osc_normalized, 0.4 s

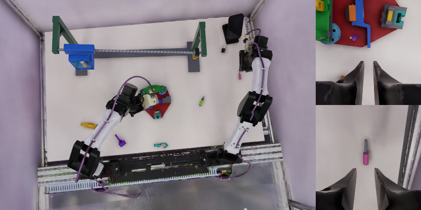R 431 -467 71, 22 -2 -98, -11 -99 0, 30. L 281 71 93, 10 -55 -83, -98 -20 1, 13. Camera 40 21 1391, 19 -3 -98, -10 -99 1

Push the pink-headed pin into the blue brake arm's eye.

[0.028, -0.009, -0.120, 0.028, 0.152, -0.007, 0.49, 0.000, 0.000, 0.000, 0.000, 0.000, 0.000, 0.71]
